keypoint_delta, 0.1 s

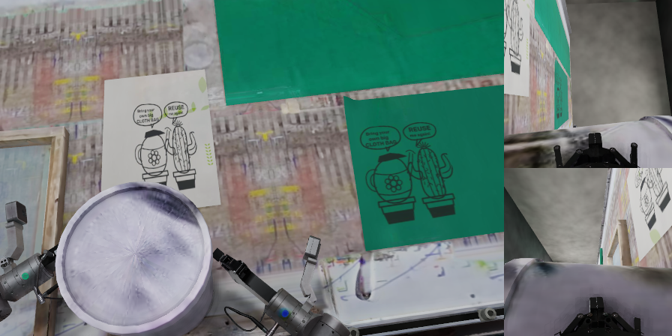R -66 903 238, -78 -2 63, -2 100 2, 0. L -289 897 298, 81 -3 58, -3 -100 -2, 0. Camera 1071, 0 90 43, 100 0 0

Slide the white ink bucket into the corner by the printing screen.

R488498492492498489491498489 L495498497500502501500502501
